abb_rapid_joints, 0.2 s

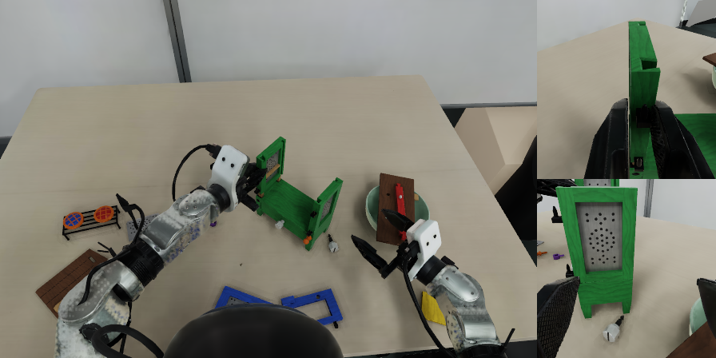R joints -16 -55 10 14 55 -9 42, 350 -204 121, 77 64 -6, 64 -77 0, 82. L joints -72 37 -57 27 -67 9 -4, 456 -3 160, 75 -64 -19, -65 -76 0, 14. Camera 19 2 671, 63 -3 -78, -2 -100 2
T_ROB_R: MoveAbsJ [-15.5,-54.7,10.1,14.5,54.6,-9.2,41.7], vmax, fine, tool0;
T_ROB_R: g_MoveTo 81.8;
T_ROB_L: MoveAbsJ [-71.5,37.4,-57.0,27.3,-67.5,8.7,-3.8], vmax, fine, tool0;
T_ROB_L: g_MoveTo 13.9;

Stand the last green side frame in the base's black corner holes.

T_ROB_R: g_MoveTo 82.0;
T_ROB_L: MoveAbsJ [-70.9,36.9,-57.3,28.4,-66.9,7.6,-4.5], vmax, fine, tool0;
T_ROB_L: g_MoveTo 0.0;
